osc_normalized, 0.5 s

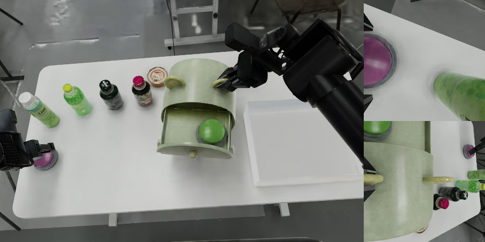R 567 -76 261, 7 64 -77, 99 -11 1, 14. L 454 521 45, 29 11 -95, 36 -93 0, 80. Camera 150 -1 909, 43 5 -90, 0 -100 -6

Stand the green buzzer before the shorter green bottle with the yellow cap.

[0.000, 0.000, 0.000, 0.000, 0.000, 0.000, 0.99, 0.001, -0.473, 0.459, 0.004, -0.040, -0.253, -0.54]
